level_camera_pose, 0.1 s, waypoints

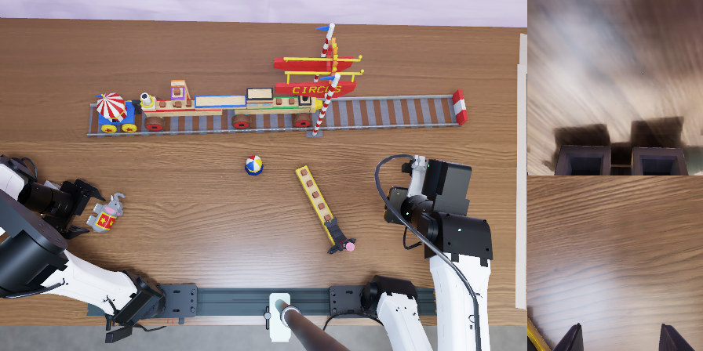R 303 743 166, 6 91 41, 99 0 -16, 31. L -392 888 160, 34 94 -4, 41 -11 91, 81. Camera 912, 2 96 28, 100 -2 0
R576686292506591541599500484031 L402722290534594496541489591081

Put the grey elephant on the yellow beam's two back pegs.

R576686292506591541599500484030 L402722290534594496541489590078
